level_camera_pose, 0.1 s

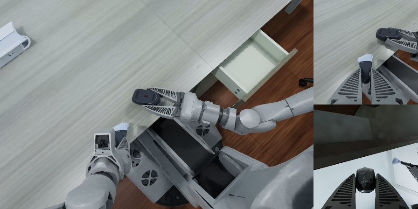R -27 748 231, -97 -4 24, -23 -18 -96, 58. L -119 726 83, 0 89 46, 100 -2 4, 24. Camera 816, 0 96 27, 100 0 0
R493687308403496524477482404058 L470682271500589546600498504024

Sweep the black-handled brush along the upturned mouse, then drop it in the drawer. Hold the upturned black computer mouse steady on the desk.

R496692308403495525475494403018 L474681277500589546600500500000
